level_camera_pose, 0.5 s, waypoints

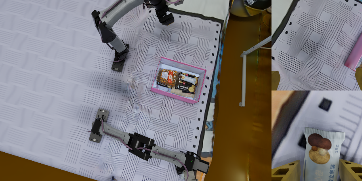R 283 1084 -256, 10 87 -49, -98 0 -22, 47. L 156 776 554, 50 86 13, 26 0 -96, 94. Camera 1097, 0 98 20, 100 0 0
R571771186510587451402500478047 L539694389550586513526500404094

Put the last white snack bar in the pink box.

R571772186511587452403500477047
